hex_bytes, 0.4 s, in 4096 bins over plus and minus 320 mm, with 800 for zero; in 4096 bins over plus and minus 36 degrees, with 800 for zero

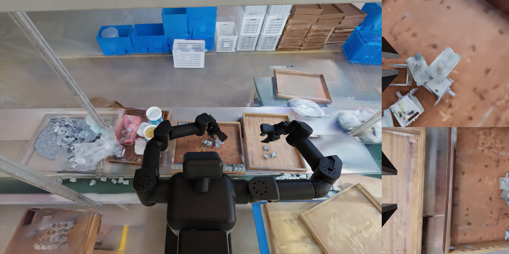R 461 1058 613, -34 93 18, 4 -17 98, 39. L 144 1134 689, 17 97 15, -78 22 -58, 16. Camera 1274, -2 83 56, 100 2 0

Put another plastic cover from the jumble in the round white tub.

800800800800800800A4E7F87FC86C8088017F9DD2
